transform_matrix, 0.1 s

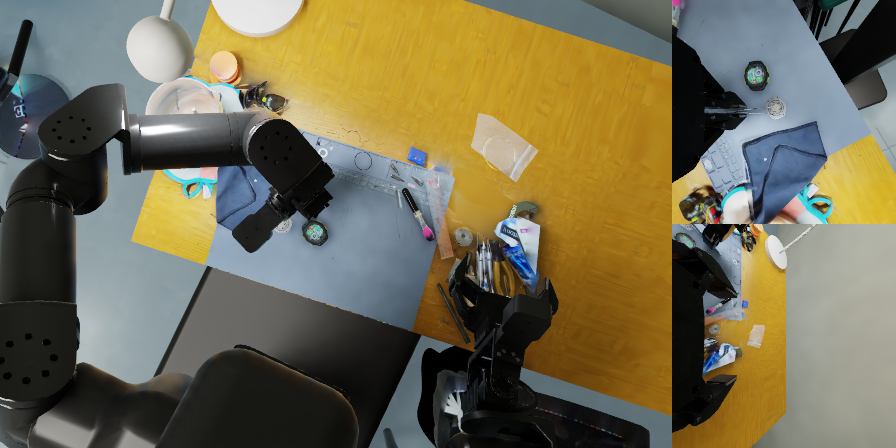R 364 -217 250, 82 14 -56, 15 -99 -3, 107. L 334 102 19, 0 1 -100, 36 93 0, 8. Camera 265 10 1281, 4 2 -100, 44 -90 0
right matrix: 0.555 0.152 0.818 0.364 0.062 -0.988 0.142 -0.217 0.829 -0.028 -0.558 0.250; gripper: 0.107
left matrix: -0.933 0.359 -0.005 0.334 0.359 0.933 0.007 0.102 0.007 0.005 -1.000 0.019; gripper: 0.008

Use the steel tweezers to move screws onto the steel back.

left matrix: -0.943 0.333 -0.004 0.334 0.333 0.943 0.009 0.093 0.007 0.007 -1.000 0.027; gripper: 0.007
